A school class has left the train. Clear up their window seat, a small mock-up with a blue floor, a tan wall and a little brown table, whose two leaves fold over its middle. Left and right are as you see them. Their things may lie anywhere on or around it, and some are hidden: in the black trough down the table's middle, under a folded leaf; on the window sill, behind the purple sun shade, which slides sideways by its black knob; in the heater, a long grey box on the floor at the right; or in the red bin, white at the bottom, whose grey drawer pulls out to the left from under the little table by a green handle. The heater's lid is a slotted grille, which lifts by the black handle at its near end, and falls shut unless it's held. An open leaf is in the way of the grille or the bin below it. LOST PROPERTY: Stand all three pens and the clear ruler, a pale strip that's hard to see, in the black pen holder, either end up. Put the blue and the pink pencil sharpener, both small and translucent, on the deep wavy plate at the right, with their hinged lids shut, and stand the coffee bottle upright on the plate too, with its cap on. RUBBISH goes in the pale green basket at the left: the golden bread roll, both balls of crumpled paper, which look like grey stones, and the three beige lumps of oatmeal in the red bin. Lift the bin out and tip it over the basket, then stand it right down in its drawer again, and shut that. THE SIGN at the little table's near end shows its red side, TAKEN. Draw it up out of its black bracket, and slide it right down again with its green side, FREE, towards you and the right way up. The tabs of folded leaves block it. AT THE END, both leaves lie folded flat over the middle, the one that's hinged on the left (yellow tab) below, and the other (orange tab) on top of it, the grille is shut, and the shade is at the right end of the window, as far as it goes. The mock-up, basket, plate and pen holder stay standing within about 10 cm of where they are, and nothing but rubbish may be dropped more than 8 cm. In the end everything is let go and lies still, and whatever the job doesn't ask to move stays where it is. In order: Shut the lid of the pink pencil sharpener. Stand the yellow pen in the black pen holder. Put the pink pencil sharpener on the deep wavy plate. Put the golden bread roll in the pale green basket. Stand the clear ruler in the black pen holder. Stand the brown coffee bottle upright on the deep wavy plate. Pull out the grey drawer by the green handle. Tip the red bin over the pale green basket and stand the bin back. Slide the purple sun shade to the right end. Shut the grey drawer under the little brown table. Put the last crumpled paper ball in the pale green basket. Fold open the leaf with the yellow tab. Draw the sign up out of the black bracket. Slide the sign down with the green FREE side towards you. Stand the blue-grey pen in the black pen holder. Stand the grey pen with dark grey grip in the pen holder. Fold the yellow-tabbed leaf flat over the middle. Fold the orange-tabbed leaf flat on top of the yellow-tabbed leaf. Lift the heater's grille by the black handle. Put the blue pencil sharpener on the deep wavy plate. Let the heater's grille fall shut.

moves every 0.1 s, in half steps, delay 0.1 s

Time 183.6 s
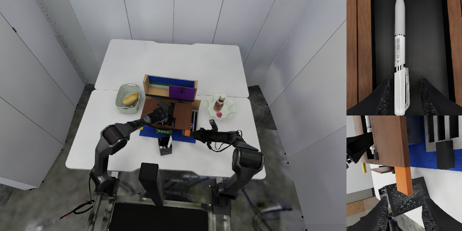C558 R536732362418550529547587484033 L495739392508591542598500481025

L494506503500500500482
L496504500498500500486
L496504500498500502486
L498504498498500502487
L498504498
L498504498
L498494498
L498484498
L496460498
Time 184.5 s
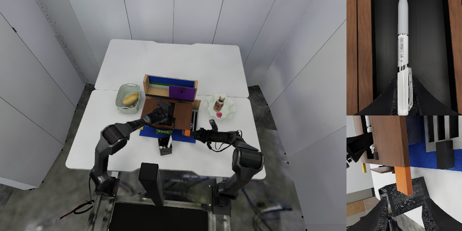C558 R536732362418550529547587484033 L495739392509590542598499481014

L498436500
L502420502
L506410501504500496490
L508422501503500494490
L506438499504502496490
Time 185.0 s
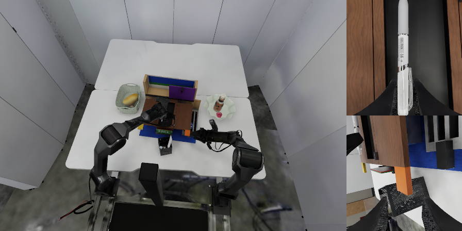C558 R536732362418550529547587484033 L493731393506591540598502482014

L506458497
L506468497
L508472499504500496490
L510474499503500494490
L510474499503500494490
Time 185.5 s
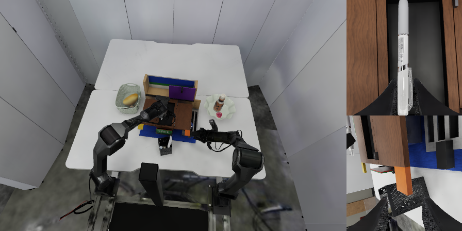C558 R536732362418550529547587484033 L493727392506592540598502482014

L508478499504502496490
L506486499
L504494498
L504498498
hold
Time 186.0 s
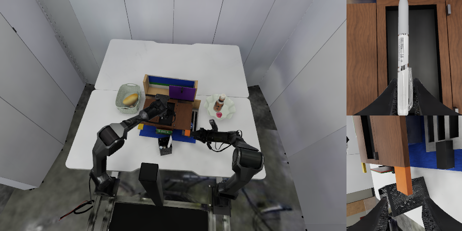C558 R536732362418550529547587484033 L493724393508591541598500482014

hold
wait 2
L504492480491490487490
L510484459481480472490
L515472430465466455490
L518470412454454444490
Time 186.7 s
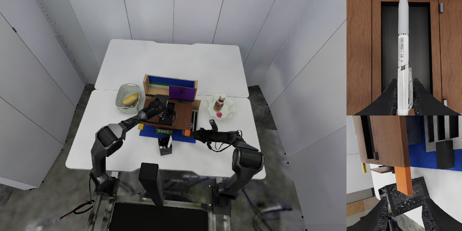C558 R536732362418550529547587484033 L495721389514592537599490486014

L515468404446446441490
L515468402442442441490
L517468404438442444490
L517466406435440448490
L519466410431440452490
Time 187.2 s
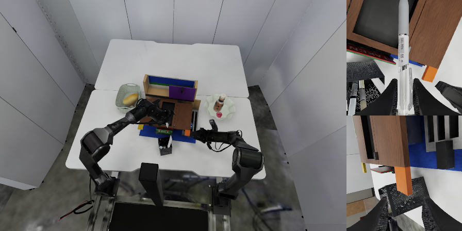C558 R536732362418550529547587484033 L500712369542590514584456530014

L520466414429440455490
L520470416426442459490
L520472418422444461490
L519492432424452467490
L519512446429458473490
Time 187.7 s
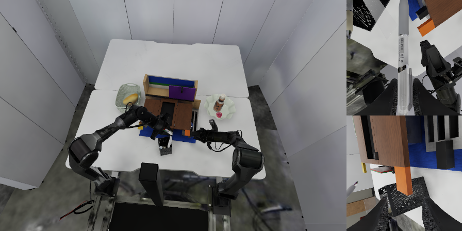C558 R536732362418550529547587484033 L504704350565576493551463578014

L508552475448470481490
L498580498465478487490
L486602519481486494490
L481614530492492499490
L479608530496494500490
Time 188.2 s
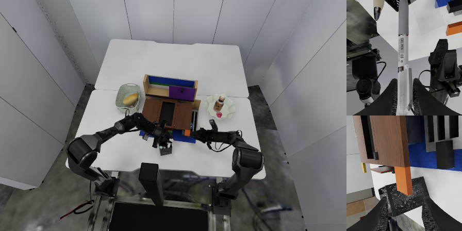C558 R536732362418550529547587484033 L505715345575564484534483593014

L479598528
L484572522
L487552513
L491534507
L490524505496496504490
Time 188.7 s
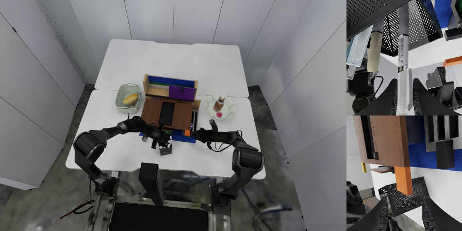C558 R536732362418550529547587484033 L502728349576563486532482593014

L492520503496496504514
L492520503494496505514
L492520503496496504511
L492520503494496505500
L492516501
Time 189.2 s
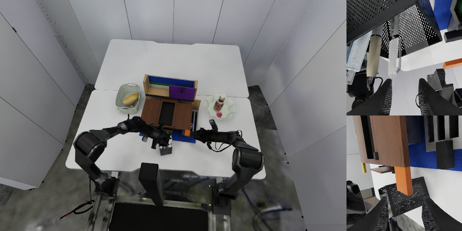C558 R536732362418550529547587484033 L502729349576564486532482593027

L494510501
L496506500
L480482504502498500500
L463458508504498502500
L429438515517488504500
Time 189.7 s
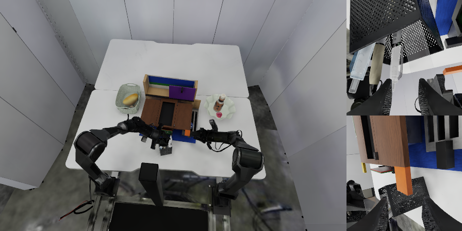C558 R536732362418550529547587484033 L500730350575565487530484594027

L405428517531480507500
L396454524550468513500
L397482532564458518500
L404514546577452523500
L411528551583452526500
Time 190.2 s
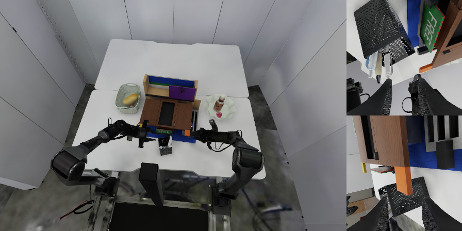C558 R536732362418550529547587484033 L481722354569570519515460591027

L415534552587456530500
L415530552589462530500
L418522548585468532500
L418518544582470534500
L437510534561478528500
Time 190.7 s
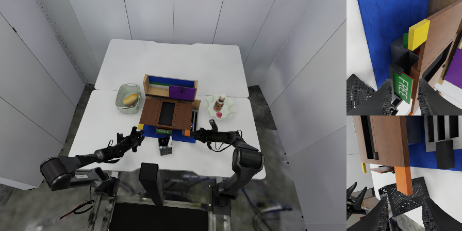C558 R536732362418550529547587484033 L463732363542556572507419559027

L460498524546490518500
L487490513527498509500
L500492504514502503500
L508492501508504501500
L508494499504504502500
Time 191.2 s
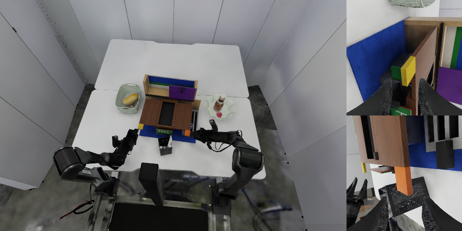C558 R536732362418550529547587484033 L455733367529541586512409540027

L508494499
L508496499
L506496499
L506496499
L504498500
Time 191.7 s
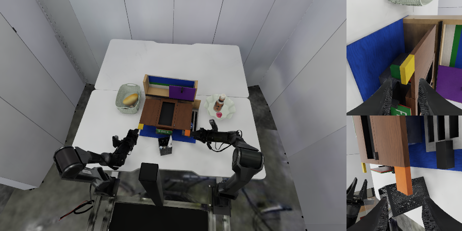C558 R536732362418550529547587484033 L455733367530541586513409539027

hold
hold
hold
L503502508
L506506516
L509510531
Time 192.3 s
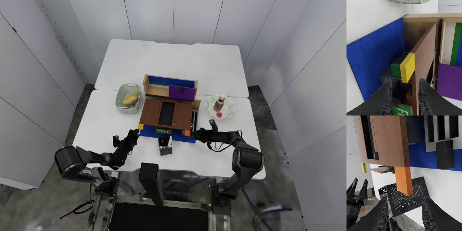C558 R536732362418550529547587484033 L456734367530541586515409538027

L514510543
L516508545501498494495
L516508541503500494495
L511504531503498494500
L508500523501498494500
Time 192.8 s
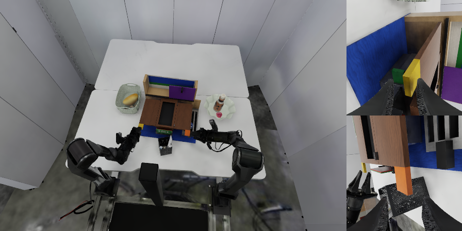C558 R536732362418550529547587484033 L458738373531541586516409538022

L504496516
L501494512
L501480510511506513500
L501466510521512528500
L507444509537520553494
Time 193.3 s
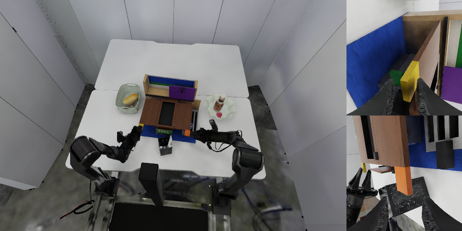C558 R536732362418550529547587484033 L459737375531540586520409536022

L511424511549526566494
L525412510554528577493
L537404510556528579500
L551406507550526584500
L559414502545526586500
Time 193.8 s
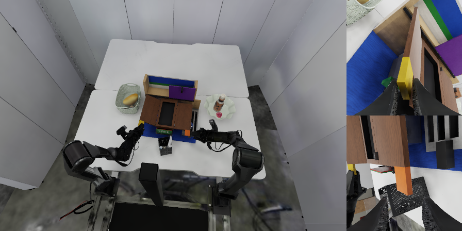C558 R536732362418550529547587484033 L463726375532531590567426501014

L568430497541526588500
L574444495537526591500
L578460492537528589505
L580474492535530587505
L576488493536540581507
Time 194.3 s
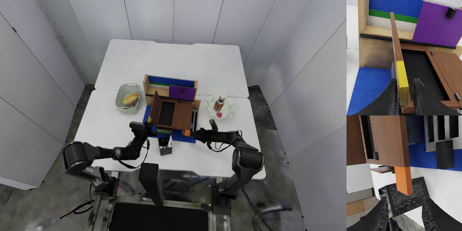C558 R536732362418550529547587484033 L477716374533527591594485470016

L574496493535550575500
L568506493537560567505
L564512494536566563500
L554518493538566559505
L541526488538562557500
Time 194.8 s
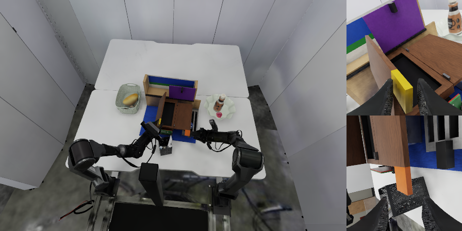C558 R536732362418550529547587484033 L490716373552524582571541442025

L533530487537558553500
L527532487537554551500
L521534490537552551500
L519534492535552549500
L519530492533552547500
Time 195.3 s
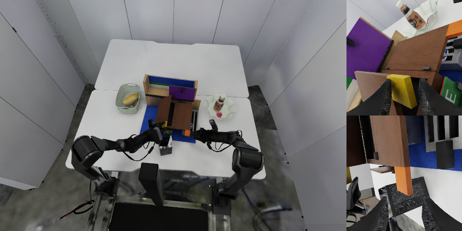C558 R536732362418550529547587484033 L497722371573528562523576439027

L522526494533552547500
L520524496531550545500
L518526496530548543500
L512528497528548539500
L508530497526548538500
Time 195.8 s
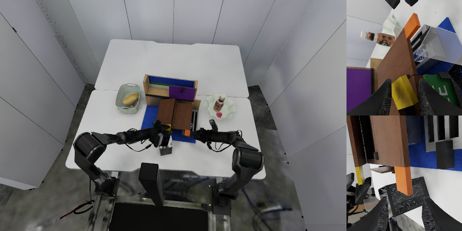C558 R536732362418550529547587484033 L501728368582541539476588459027

L502530498523544532500
L496532498521542530500
L494524503516530523500
L495516507510520515500
L487498507505508506500
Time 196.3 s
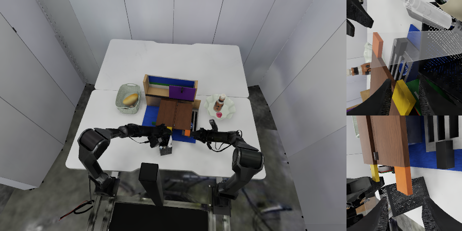C558 R536732362418550529547587484033 L502735366582554520448584486027

L478486506
L466474503
L456464500498494498500
L458468498496494498500
L466474497496494498500
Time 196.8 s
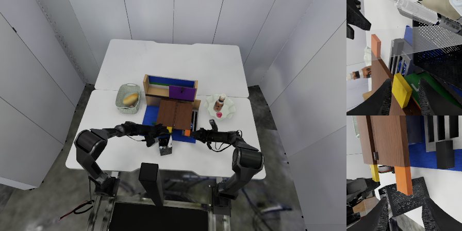C558 R536732362418550529547587484033 L497733365582555517446583490027

L480484500498494498500
L488488501498494498500
L492492505498494498500
L493492507498494498500
L493492507498494498500
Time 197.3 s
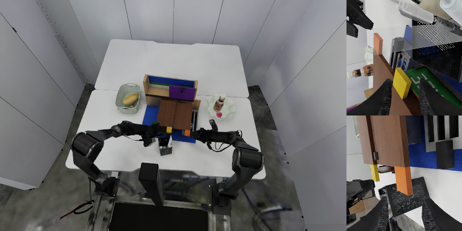C558 R536732362418550529547587484033 L495731365582555517446583490027

L493492507498494498500
L494494505
L496498502
hold
hold
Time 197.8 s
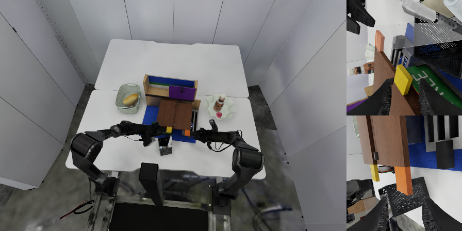C558 R536732362418550529547587484033 L494730365582555518446584488027

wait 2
R492504503 L474492503500490498500
R484508506 L448484503499484494500
R473516511500502500496 L406472503503470488485
R464522518 L380464504504462483485
R464522520502504500495 L365458501510456481479
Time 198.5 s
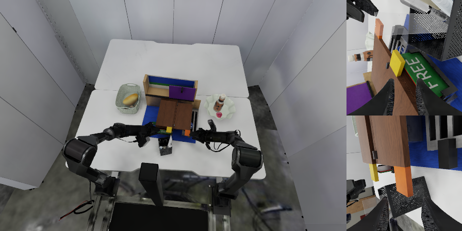C558 R533733362418550528547587484031 L483728365581552528451585482017

R468522517 L363454499512454479486
R477518512 L375458496514456481500
R485514510 L389460497514460481500
R493508507 L423472495513472487500
R496506504 L451480495509484491500
